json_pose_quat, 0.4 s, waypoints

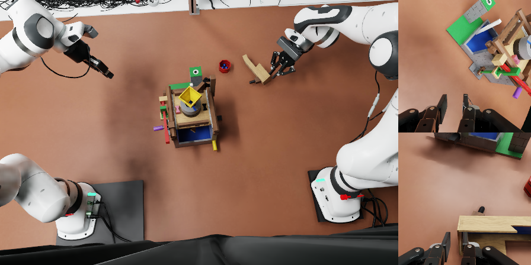R 515 -349 66, -35 55 -76, 85 52 -1, 22. L 433 351 273, -20 -50 -84, -58 -63 51, 27. Camera -165 28 1171, 35 -1 -94, -6 -100 -1
{"right": {"position": [0.515, -0.349, 0.066], "rotation": [0.307, -0.462, -0.816, -0.165], "gripper": 0.022}, "left": {"position": [0.433, 0.351, 0.273], "rotation": [0.280, 0.903, -0.326, -0.007], "gripper": 0.027}}

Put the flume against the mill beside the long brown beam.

{"right": {"position": [0.512, -0.341, 0.049], "rotation": [0.291, -0.475, -0.814, -0.165], "gripper": 0.021}, "left": {"rotation": [0.282, 0.903, -0.325, -0.010]}}
